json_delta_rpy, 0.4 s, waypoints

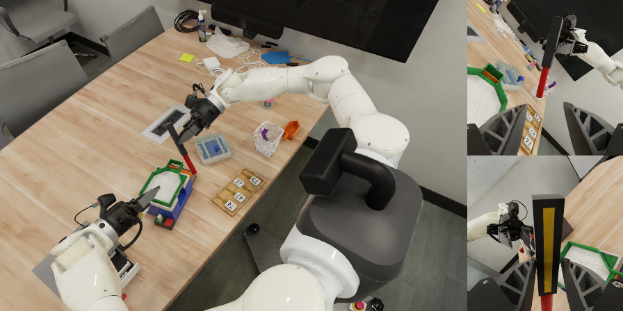R 509 -100 256, 18 92 -35, 70 -36 -61, 23. L 472 74 221, -4 -99 -10, -63 -5 78, 40. Camera 31 322 956, 34 -52 -78, -83 -56 1

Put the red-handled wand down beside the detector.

{"right": {"position": {"x": 6.4, "y": 30.3, "z": -1.9}, "rotation": {"roll": 10.9, "pitch": 4.9, "yaw": 0.5}, "grip": 0.00}, "left": {"position": {"x": 0.0, "y": -0.1, "z": 0.1}, "rotation": {"roll": -0.1, "pitch": 0.1, "yaw": 0.0}, "grip": 0.45}}
